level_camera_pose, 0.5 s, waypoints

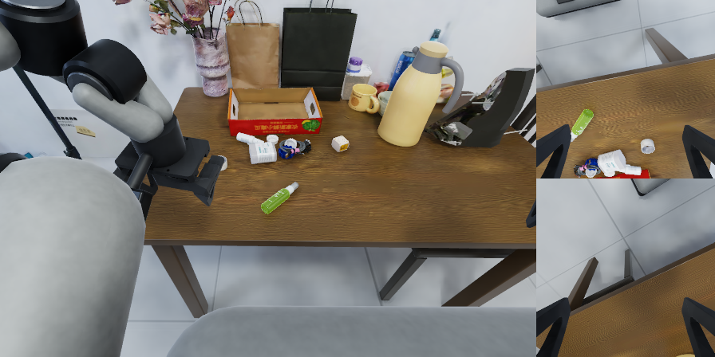R 400 290 187, 0 100 0, -86 0 50, 89. L -132 308 269, 0 100 9, -98 -2 21, 89. Base. Camera 554, 1 71 70, 100 -1 0
R600572297500600500414500550089 L467577317500600509402498521089 B500500500

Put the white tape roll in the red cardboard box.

R600573297500600499414500550089 L467577317499600509402497521089 B525497500
